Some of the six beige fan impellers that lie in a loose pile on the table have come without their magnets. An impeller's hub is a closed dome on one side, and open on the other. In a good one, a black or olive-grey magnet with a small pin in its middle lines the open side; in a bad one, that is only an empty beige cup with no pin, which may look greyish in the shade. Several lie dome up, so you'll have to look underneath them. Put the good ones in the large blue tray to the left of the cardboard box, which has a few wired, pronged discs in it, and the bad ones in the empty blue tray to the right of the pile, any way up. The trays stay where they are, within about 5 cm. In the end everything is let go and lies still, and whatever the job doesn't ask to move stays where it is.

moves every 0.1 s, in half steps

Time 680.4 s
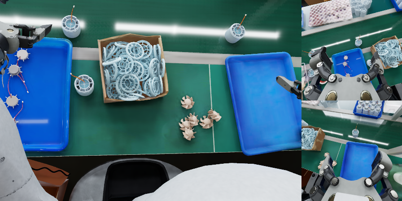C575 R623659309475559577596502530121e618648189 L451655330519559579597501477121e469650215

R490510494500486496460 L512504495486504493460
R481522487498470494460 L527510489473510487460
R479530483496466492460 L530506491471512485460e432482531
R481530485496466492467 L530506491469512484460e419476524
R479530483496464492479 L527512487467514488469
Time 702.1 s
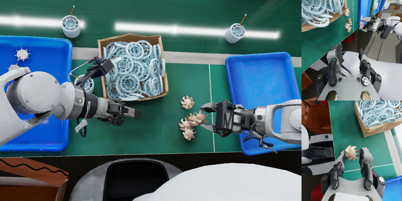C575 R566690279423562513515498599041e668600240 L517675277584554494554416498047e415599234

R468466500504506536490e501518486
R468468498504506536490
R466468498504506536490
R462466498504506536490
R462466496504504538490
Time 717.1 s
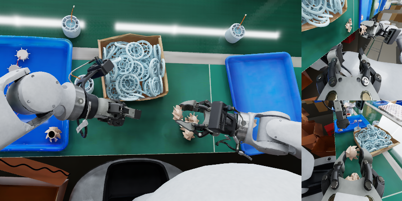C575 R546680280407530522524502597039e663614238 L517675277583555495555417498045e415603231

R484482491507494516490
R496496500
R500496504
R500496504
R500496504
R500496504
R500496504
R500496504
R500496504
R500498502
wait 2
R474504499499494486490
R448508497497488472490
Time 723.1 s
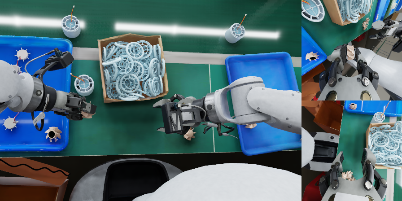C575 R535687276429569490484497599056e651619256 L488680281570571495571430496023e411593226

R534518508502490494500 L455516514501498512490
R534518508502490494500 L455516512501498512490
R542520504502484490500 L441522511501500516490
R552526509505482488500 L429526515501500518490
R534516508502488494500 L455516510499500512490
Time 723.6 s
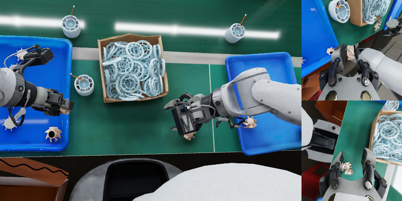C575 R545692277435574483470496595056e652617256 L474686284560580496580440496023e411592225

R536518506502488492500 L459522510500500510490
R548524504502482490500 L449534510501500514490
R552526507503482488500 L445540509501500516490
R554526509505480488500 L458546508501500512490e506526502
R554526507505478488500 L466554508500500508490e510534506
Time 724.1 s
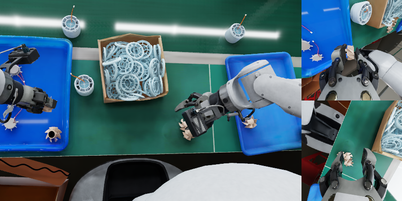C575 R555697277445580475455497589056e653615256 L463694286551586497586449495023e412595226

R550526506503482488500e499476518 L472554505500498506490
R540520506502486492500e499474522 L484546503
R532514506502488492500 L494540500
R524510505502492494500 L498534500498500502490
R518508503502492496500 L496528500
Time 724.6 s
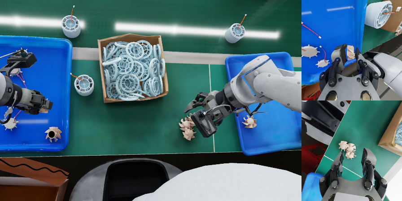C575 R565702278455584470444499583056e653611260 L458706287548588497588452495023e414601229

R516508501500494496500e495476522 L498522500
R512506503500496498500e493470526 L500518500
R512504505502494498500 L500514500
R510504504 L500512498
R508504500500496498500 L500512498
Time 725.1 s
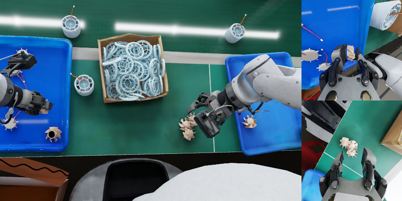C575 R568704278457585469440499580056e652607263 L457709287547588497588452496023e415603230

R508504500e491476522 L502512500
R508504502500498498500e489470525 L500512500
R508502504 L500508500500500502524
R502500504 L502504498500500502524
L504500500500502500519
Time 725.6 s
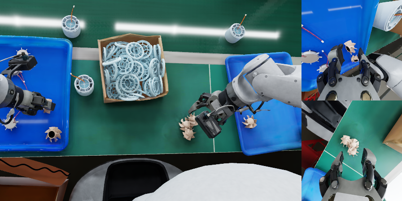C575 R570704278459586469439500579056e651604266 L457711287547588497588453496044e416604230

hold
hold
hold
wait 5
R500512500500504498500 L496470496500500498500
R502524502500508498500 L492442492500498494500
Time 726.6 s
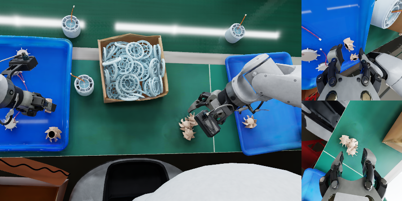C575 R569705279458586470440500580056e651604266 L458710286547588495588452495045e415603230

R504526498498508498500 L490438498
R504524496498506500500e492498510 L520454493500500492500
R502522496e489494513 L555466487501500486500
R504520498500502498500 L561472483501500484500
R500516500 L561484483499500486500
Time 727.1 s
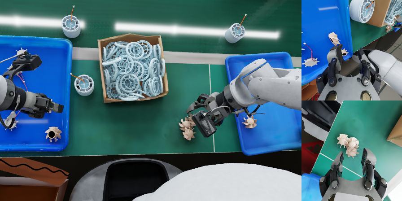C575 R570711279457586471445500583056e649604267 L466698283556583496582444496045e413598226

R500516498 L567490485499500486500
R502518496 L577494486499500484500
R502512496e489494512 L549496490498500490500
R500512496e487492513 L547492490498500492500
R502512500 L559484491499498488500
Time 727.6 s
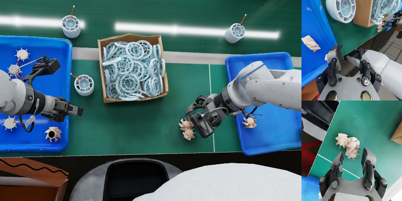C575 R570714279457586471445500583056e647604269 L478696281563577496577437496045e413600227

R500512500 L575478488499500484500
R500508500500500500460 L569474489499500484500e504518494
R500504496500500500460 L567466491499500484500e504516492
R502504496500498500460 L566462493499500484500
R502502496500498500460e494492508 L566458493501500486500
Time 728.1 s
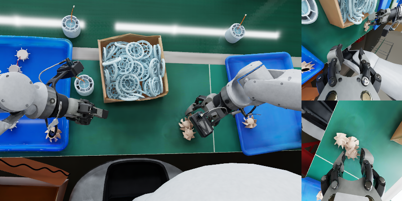C575 R569715279457586472445500583045e646605270 L498688279574567495567426497045e414603226

R502502496498500498460e494490510 L564456495501500486500
R504504496 L558458495499500486500
R502504498 L538474498500498490500
R502502498 L532478500500500492500
R504502498 L532478498498500492500
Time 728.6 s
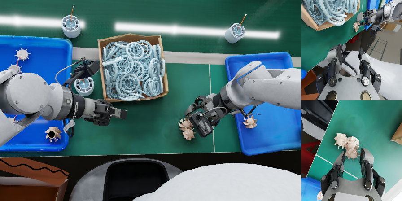C575 R569715279457586471445501583045e645604271 L509681278580560495560420498045e415605227

R504504498 L532476498500500492500
R504504498 L524480499500500494500
R504502498 L520484499
R504502498e496490508 L516486501500500496500
R504502498e494490508 L514488503
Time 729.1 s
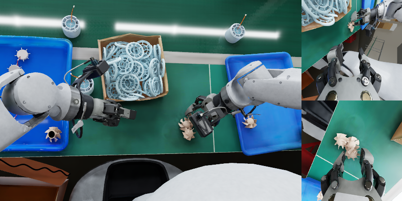C575 R569715279457585471445501584045e645603271 L514677277582557495557418498045e415606227

R504504498 L512490503500498496500
R502504498 L512490501
L512490499
R502502498 L512490499500500496500
R502502498 L508492500
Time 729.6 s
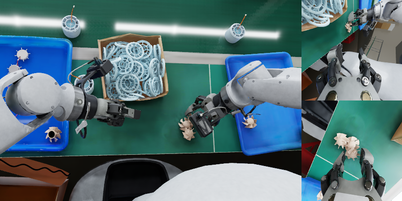C575 R569715279457586471445501583045e644603272 L516675277583555495555416498045e416606228

R504504498 L504498502
R504504498
R502502498
R502502498
R504502498
R504502498
R502504498
R502504498
R502502498
R500474498500506504490
R496448498500514506490
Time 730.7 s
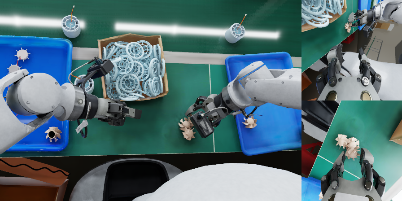C575 R569712279455585472447501585045e646601271 L517675277584554495554416498045e416607228

R488436501500522510490
R482438503499524512490
R476444501499528514490
R468448498497532516490
R466452494497534516490
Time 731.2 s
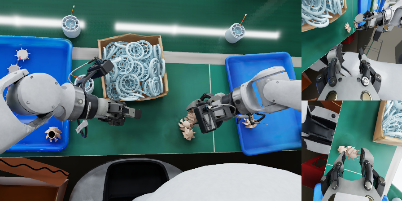C575 R562697279440578485471496596045e655597263 L517675277584554495554416498045e416607228

R464456494497534516490
R462456492495534518490e528514459
R462456492495534518490e526516459
R462456490495534518490
R462458490495534518490
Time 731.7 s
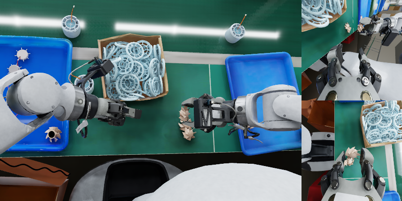C575 R553687280427568503500496600045e661599255 L517675277584554495554416498045e416607228

R460458490495534518490
R461456488495534518490
R477472487498518510490
R493492488
hold
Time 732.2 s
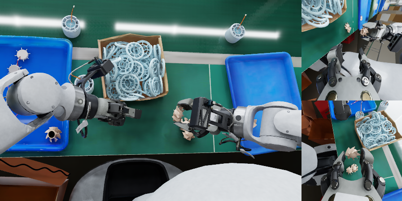C575 R546679278422561517522500598045e663601251 L517675277584554495554416498045e416607228

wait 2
R528508507498504496490
R557516517496510492490
R573520526494512490490
R549514518496508494490
R549512520498510494490
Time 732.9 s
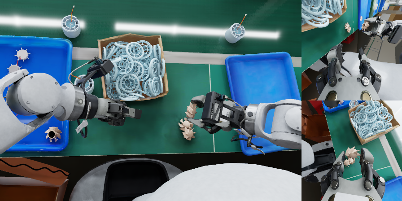C575 R557682282427565520528501596045e666598245 L517675277584554495554416498045e416607228

R559516519496510492490
R573520526494512490490
R547512518496508492490
R547512518498510492490
R559514521496510492490e512496467
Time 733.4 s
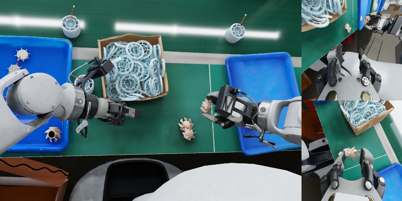C575 R569685286433570523535502594045e669596240 L517675277584554495554416498045e416607228

R573520524494512490490e512494463
R549514516496510494490
R547514514496508494490
R559516519496510492490
R573520526496514490490
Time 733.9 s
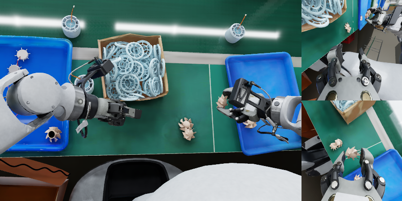C575 R585690291441576526543503590045e671594234 L517675277584554495554416498045e416607228

R547512516498508494490
R547510516498508494490
R559514521496510492490
R573518526494512490490
R547510518498508494490
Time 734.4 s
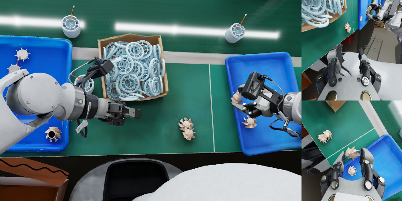C575 R599694295448581528551503586045e672593231 L517675277584554495554416498045e416607228

R547510518498508492490
R559516521496510492490
R573518526496512490490
R547510518498508494490
R539520516498506494490
